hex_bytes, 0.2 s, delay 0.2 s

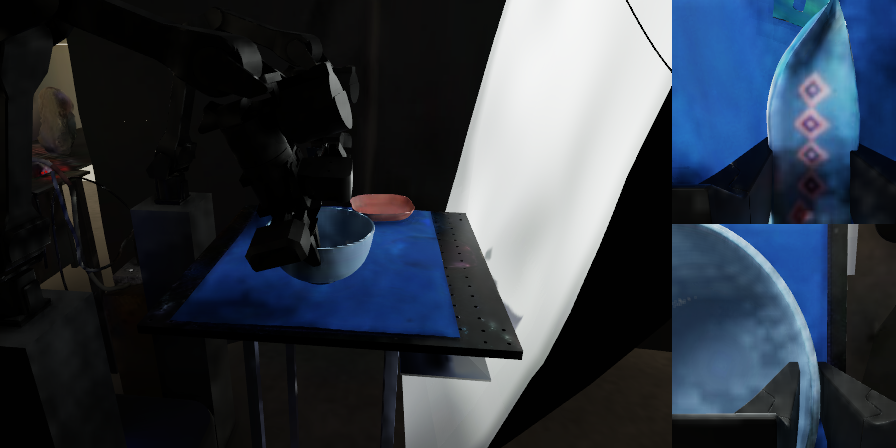R -28 245 518, 35 92 18, -10 23 -97, 6. L -69 253 906, -5 98 -20, -94 2 34, 25. Camera 354, 0 37 93, 100 0 0

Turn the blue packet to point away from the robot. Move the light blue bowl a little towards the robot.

6C483788F800800800FFF7F083D80386079D4F5C0C
